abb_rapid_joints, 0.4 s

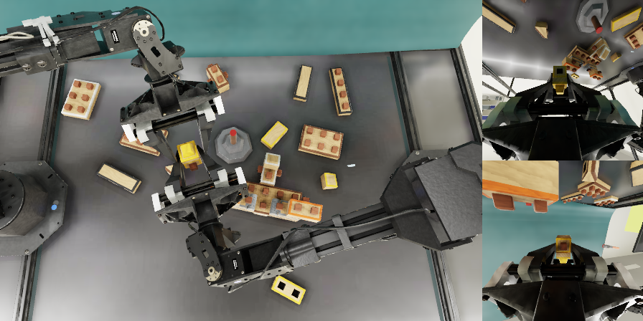R joints 16 36 -13 -76 85 -68, 52 71 173, 93 26 -26, -27 96 -2, 30. L joints 24 7 4 -31 83 -77, 60 72 199, -49 -16 -86, 29 -96 2, 48. Camera -120 -7 704, 29 -2 -96, -3 -100 1
T_ROB_R: MoveAbsJ [16.1,36.4,-12.5,-75.5,84.5,-68.1], vmax, fine, tool0;
T_ROB_R: g_MoveTo 30.5;
T_ROB_L: MoveAbsJ [24.1,7.4,3.8,-31.2,83.4,-77.1], vmax, fine, tool0;
T_ROB_L: g_MoveTo 47.9;

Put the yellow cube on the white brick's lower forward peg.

T_ROB_R: MoveAbsJ [16.0,36.7,-12.5,-75.4,84.4,-67.8], vmax, fine, tool0;
T_ROB_R: g_MoveTo 0.0;
T_ROB_L: MoveAbsJ [25.1,7.0,1.8,-31.2,85.9,-77.3], vmax, fine, tool0;
T_ROB_L: g_MoveTo 50.4;
